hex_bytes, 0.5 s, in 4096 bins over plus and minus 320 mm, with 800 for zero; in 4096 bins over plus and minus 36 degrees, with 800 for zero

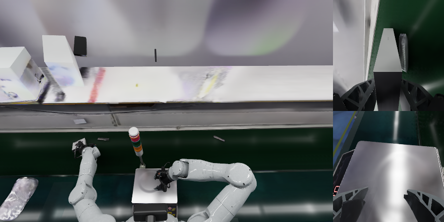R -62 1077 341, -64 76 -6, -9 0 100, 58. L -702 1157 648, -71 49 51, 26 85 -45, 22. Camera 1235, 0 74 67, 100 -1 0

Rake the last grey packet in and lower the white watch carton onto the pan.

8008008008008008004827FC7F08068237F47FCFFF
